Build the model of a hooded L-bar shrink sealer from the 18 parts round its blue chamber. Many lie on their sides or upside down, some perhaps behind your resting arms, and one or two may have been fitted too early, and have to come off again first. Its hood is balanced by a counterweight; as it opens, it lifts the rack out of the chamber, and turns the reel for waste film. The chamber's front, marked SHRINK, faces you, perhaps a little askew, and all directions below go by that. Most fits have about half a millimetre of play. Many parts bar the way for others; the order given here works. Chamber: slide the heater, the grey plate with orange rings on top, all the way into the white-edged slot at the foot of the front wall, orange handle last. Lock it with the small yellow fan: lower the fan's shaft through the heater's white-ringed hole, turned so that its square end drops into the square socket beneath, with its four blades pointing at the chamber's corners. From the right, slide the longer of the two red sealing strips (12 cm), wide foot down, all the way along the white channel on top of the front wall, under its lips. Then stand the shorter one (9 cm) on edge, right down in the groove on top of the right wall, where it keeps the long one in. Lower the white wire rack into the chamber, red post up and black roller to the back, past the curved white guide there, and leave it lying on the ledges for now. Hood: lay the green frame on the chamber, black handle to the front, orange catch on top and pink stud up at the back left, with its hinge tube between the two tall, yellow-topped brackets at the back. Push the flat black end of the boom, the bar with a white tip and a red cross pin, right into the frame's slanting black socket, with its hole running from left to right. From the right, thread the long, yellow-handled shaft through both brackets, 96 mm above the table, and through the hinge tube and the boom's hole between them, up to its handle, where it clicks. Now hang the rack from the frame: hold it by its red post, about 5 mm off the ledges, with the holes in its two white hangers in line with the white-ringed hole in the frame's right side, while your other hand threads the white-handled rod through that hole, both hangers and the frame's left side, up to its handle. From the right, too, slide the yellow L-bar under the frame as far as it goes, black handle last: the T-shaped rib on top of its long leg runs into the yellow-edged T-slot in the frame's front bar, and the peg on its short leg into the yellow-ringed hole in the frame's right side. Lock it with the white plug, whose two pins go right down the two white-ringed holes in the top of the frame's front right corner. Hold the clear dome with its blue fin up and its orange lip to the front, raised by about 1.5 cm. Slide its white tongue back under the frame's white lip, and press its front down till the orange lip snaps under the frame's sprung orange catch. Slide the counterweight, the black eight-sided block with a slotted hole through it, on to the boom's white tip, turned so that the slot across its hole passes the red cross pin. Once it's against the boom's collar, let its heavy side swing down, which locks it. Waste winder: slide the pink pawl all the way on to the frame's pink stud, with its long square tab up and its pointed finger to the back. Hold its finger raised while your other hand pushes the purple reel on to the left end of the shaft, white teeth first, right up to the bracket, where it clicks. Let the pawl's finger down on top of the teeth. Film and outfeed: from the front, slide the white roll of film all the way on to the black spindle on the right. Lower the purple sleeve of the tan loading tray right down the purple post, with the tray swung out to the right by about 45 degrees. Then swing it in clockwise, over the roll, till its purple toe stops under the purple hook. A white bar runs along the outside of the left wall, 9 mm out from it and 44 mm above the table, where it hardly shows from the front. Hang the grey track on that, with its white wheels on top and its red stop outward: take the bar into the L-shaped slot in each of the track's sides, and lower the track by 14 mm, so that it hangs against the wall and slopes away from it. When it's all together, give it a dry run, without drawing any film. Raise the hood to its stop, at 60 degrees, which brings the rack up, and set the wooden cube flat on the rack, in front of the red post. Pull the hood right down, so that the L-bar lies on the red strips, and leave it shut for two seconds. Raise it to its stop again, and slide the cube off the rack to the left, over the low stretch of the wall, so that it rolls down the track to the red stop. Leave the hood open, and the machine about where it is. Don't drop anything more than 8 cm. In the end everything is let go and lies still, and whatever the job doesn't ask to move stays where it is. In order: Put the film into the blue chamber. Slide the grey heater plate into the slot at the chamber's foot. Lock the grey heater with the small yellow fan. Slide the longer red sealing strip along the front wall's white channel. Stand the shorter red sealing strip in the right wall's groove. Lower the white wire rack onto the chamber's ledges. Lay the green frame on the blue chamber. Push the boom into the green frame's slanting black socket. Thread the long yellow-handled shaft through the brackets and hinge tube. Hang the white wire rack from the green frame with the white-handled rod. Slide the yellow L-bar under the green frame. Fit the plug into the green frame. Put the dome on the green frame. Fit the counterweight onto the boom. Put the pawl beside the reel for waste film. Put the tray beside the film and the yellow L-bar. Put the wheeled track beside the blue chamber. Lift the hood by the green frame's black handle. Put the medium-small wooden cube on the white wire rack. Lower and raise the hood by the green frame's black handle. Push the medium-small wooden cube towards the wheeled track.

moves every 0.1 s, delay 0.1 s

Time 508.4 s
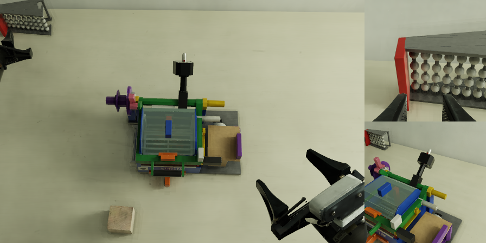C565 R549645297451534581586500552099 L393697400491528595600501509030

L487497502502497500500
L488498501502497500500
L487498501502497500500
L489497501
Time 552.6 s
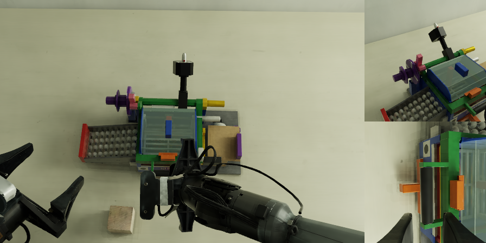C565 R504679303477588542502457590026 L456644299548532582586501449098

R498507504
R496514508
R493519511
R492519513
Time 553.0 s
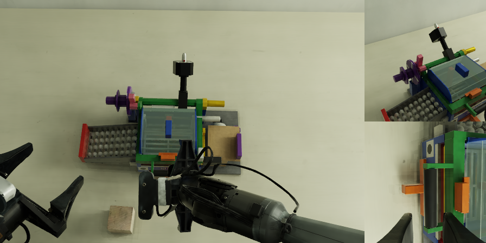C565 R503683304478589541502458591026 L456644299548532582586501449098

R494517513
R496514511501499502500
R497512509
R499510508
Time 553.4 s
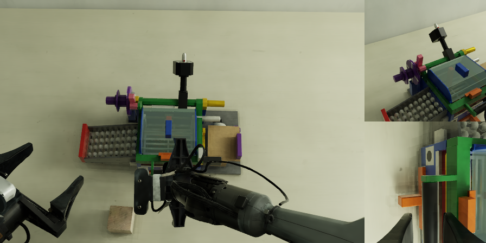C565 R501688307477588541502458591026 L456644299548532582586501449098

R500510506
R501509505
R501509505
R501510506
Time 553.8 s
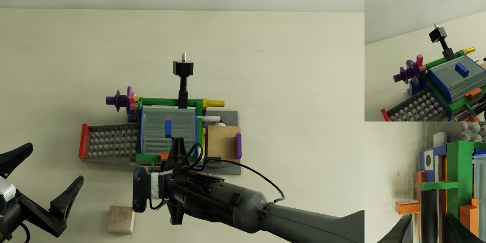C565 R500690308476588541502458591026 L456644299548532582586501449098

R502509506
R502506504
R503504503
R503503502
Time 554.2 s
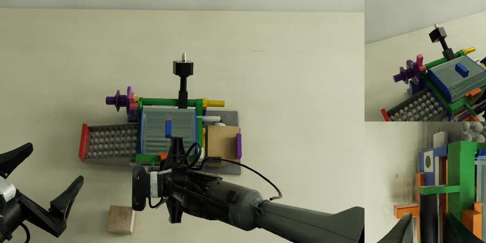C565 R500691309476588541502458591026 L456644299548532582586501449098

R503503502
R503503502
R502502502500500500493
R501501501500500500493
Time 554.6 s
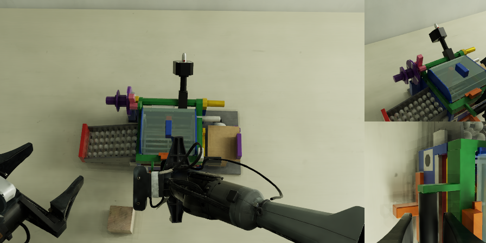C565 R500692309476588541502458591022 L456644299548532582586501449098

hold
hold
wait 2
R500500500500500500492
R500500500500500500492
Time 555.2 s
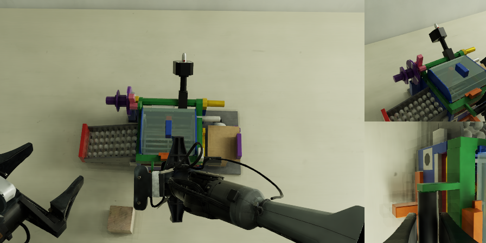C565 R500692310476588541502458591015 L456644299548532582586501449098

hold
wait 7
R500494499501500500500
R500488498502499500500
R500474499505499500500
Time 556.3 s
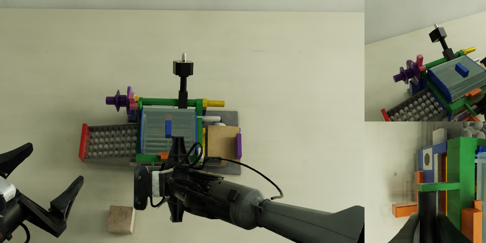C565 R500692310476588541502458591014 L456644299548532582586501449098

R501461501507500499500
R501451506509500500500
R500446509509500500500
R502447515510500499500
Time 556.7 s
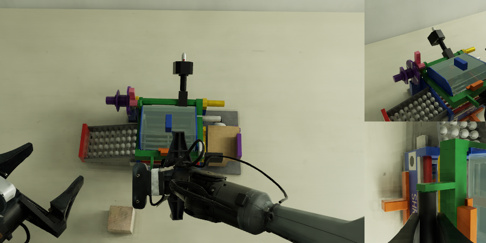C565 R500679311476584548502451587014 L456644299548532582586501449098

R503447520510500499500
R503451523510500500500
R503454526510500500500
R503461527509500500500
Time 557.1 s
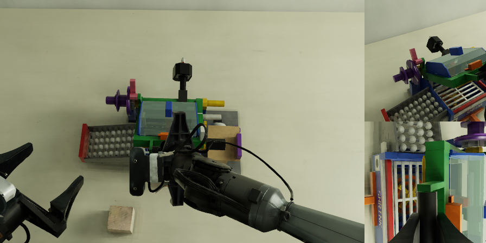C565 R500665317477580556502443582014 L456644299548532582586501449098

R502466527508500500500
R502472524507500500500
R502478521505500499500
R502484516504500499500
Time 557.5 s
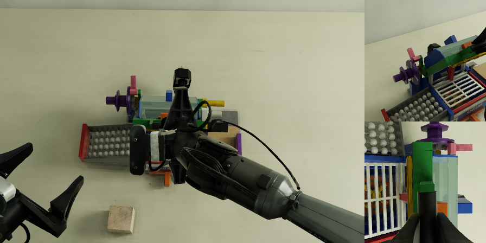C565 R500658324476576561502438578014 L456644299548532582586501449098

R502487514
R502492508
R502494504
R501497501
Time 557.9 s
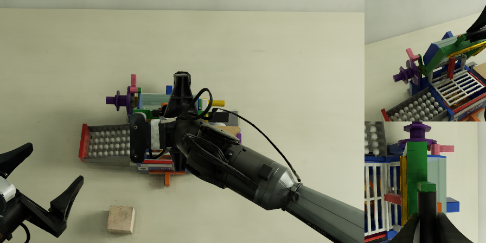C565 R500655327476574562501436577014 L456644299548532582586501449098

R501497501
R502497501
R502497501
R502497501
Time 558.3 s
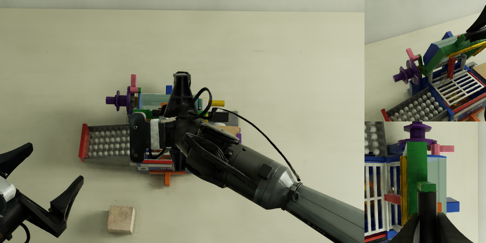C565 R500655327476575562501436577014 L456644299548532582586501449098

R502498501
R501498501
R501498500
R501498500
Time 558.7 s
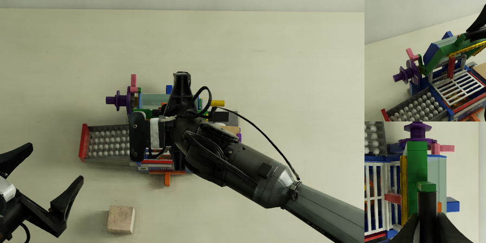C565 R501655328476575562501436577014 L456644299548532582586501449098

hold
R501499500501501500512
R501499500501500500512
R500499500500500500507
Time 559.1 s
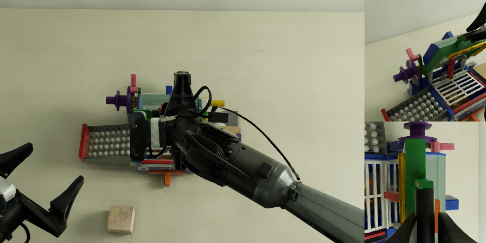C565 R501655328478575562501436577024 L456644299548532582586501449098

R498499499
R498499499
R498499499
R498499499
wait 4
R501495495 L502503499499503503500
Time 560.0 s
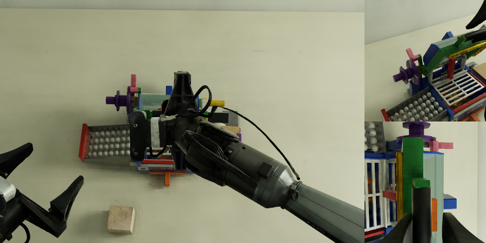C565 R501655328477575562501436577025 L456644299548532582586501449098

R502491491 L505507499499506506500
R509482484499500501500 L510514498498510512500
R514476478498501502500 L514520497497514516500
R526480481494504504500 L516522495496516518500
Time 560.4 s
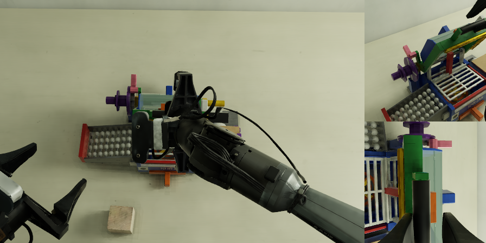C565 R504649323477575561503437578025 L458648298551539577580511442098

R536488487491508506500 L516521494497517518500
R531496492491507505500 L513515494497513513500
R536504494490509506500 L513514493498513513500
R540507492488510507500 L513515493498514514500
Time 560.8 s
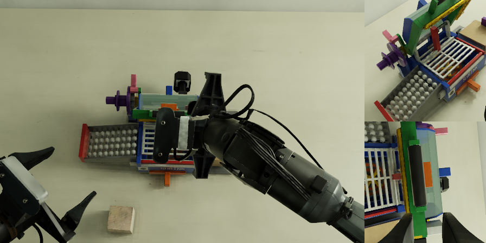C565 R514645320475578557515445582025 L463654296555549568568521430098

R533507493490508506500 L510513495499511512500
R532507490489509508500 L509514493499512513500
R534508488488510510500 L510517492499514516500
R536510485486512512500 L510520490499517518500
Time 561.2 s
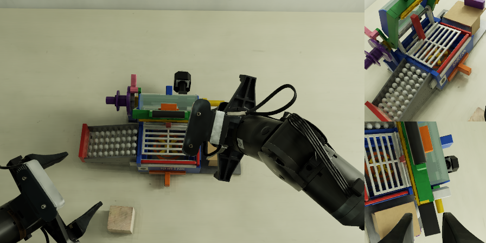C565 R524646318473581552528455585025 L465658294556556561556529423098

R534511483485512514500 L509521490500518519500
R528512482485511515500 L508521489500518520500
R524513482486511515500 L508520489501518520500
R519513483486511515513 L507520489501518520500
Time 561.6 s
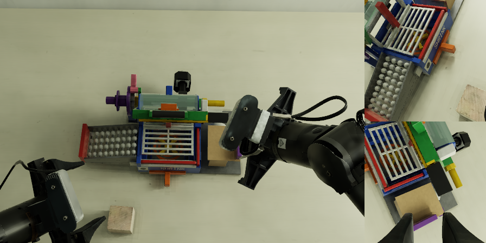C565 R534648313465583544546475585025 L468665291554567551533539414098

R516514485486512516513 L505519490501518519500
R513514488487512516517 L504519490501518519494
R510514489487512517511 L504518490502518519494
R508514492488511517516 L503517490503519519495
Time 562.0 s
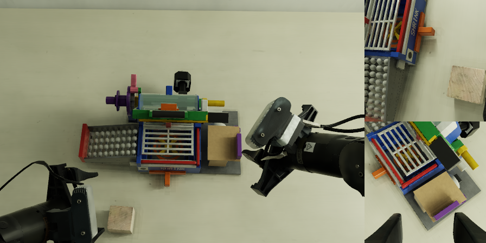C565 R540652309454580538563498578050 L470672287548578541504545411093

R507514494488511517511 L502517491503518519500
R506513498489512517516 L502516492504519518500
R506512500490513518511 L501516492504519518500
R506510502491513518516 L500514493505519518495
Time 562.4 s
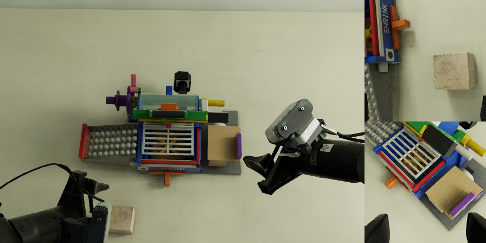C565 R542655309445574538572520567070 L471677284541584535478547414090

R507509504491513518511 L500514493505519519495
R507508506492513518516 L500513494505519518495
R508508507492514518511 L499513494505519518500
R509508508493514519516 L499512495506520518500
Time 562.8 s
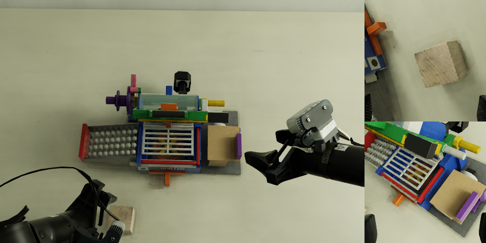C565 R545656312438565544576537553091 L472682281532589532453545424085

R511508510493514519511 L499511495506520518500
R507508507495509513506 L499510496507520518495
R502507502496504507500 L499509497507519517495
R499506498497501503500 L499509497507519517500
